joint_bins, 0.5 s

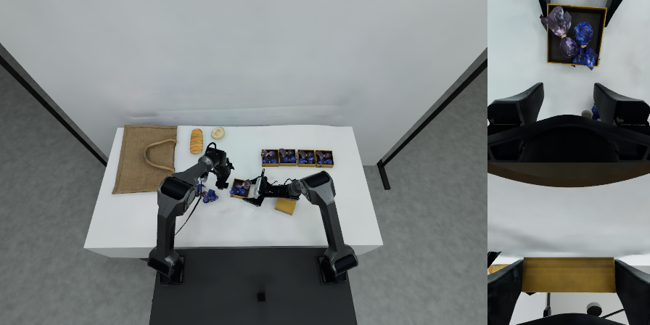R joints 17 142 -61 -61 -52 14, 346 7 18, 23 84 -49, -96 26 0, 85. L joints -26 124 -85 -5 52 -102, 372 110 88, 3 -11 -99, -99 16 -4, 66. Camera -116 29 1141, 48 0 -88, 0 -100 0

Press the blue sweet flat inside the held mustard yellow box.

128 129 127 128 127 128 212 122 142 112 121 130 109 172
